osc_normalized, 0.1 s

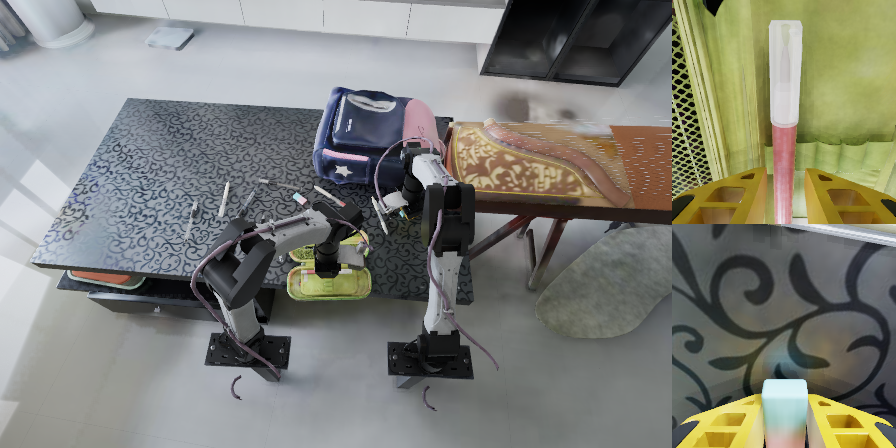R 437 -192 13, -2 0 -100, 88 47 -2, 19. L 218 40 43, -2 2 -100, -100 -8 2, 17. Camera -175 -9 936, 52 3 -86, 5 -100 -1

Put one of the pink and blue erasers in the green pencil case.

[0.000, 0.000, 0.000, 0.000, 0.000, 0.000, 1.00, 0.017, 0.005, 0.067, 0.000, -0.006, -0.009, 0.65]
